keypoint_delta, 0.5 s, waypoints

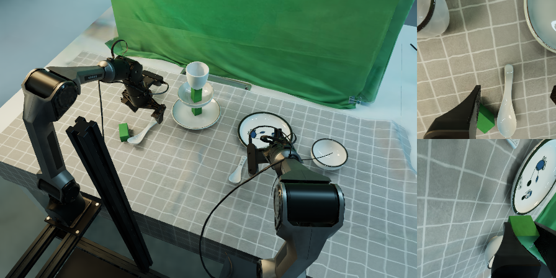R 215 781 562, 23 80 55, -7 -55 83, 29. L -203 803 751, 9 99 13, 85 -1 -52, 99. Camera 875, 0 78 62, 100 0 0

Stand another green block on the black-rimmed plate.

R513505536448458574474484515 L500500500504500498496500503
